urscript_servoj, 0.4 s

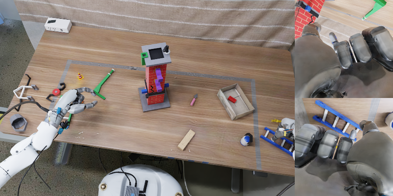R joints -73 -79 10 -92 -11 -21 48, 449 -575 94, -30 8 -95, -73 63 28, 16, tips -46 -149 231, -44 -172 231, -20 -143 134, 1 -143 131, 21 -149 124. L joints 82 66 5 -113 -14 -7 17, 506 223 181, 32 -76 -57, 93 37 3, 25, tips -64 148 218, -64 181 219, -32 149 122, -11 151 120, 9 156 112. Camera 32 -62 1116, 47 6 -88, 12 -99 0
servoj([-1.2765, -1.3768, 0.1700, -1.6142, -0.1949, -0.3702, 0.8304]) # right
rq_move(212) # right
set_thumb([-0.046, -0.149, 0.231]) # right
set_index([-0.044, -0.172, 0.231]) # right
set_middle([-0.020, -0.143, 0.134]) # right
set_ring([0.001, -0.143, 0.131]) # right
set_little([0.021, -0.149, 0.124]) # right
servoj([1.4278, 1.1516, 0.0791, -1.9793, -0.2435, -0.1189, 0.2885]) # left
rq_move(188) # left
set_thumb([-0.064, 0.148, 0.218]) # left
set_index([-0.064, 0.181, 0.219]) # left
set_middle([-0.032, 0.149, 0.122]) # left
set_ring([-0.011, 0.151, 0.120]) # left
set_little([0.009, 0.156, 0.112]) # left

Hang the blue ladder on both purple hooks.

servoj([-1.2143, -1.3163, 0.1050, -1.4943, -0.3477, -0.2167, 0.7300]) # right
rq_move(214) # right
set_middle([-0.020, -0.142, 0.135]) # right
rq_move(182) # left
set_index([-0.063, 0.180, 0.218]) # left
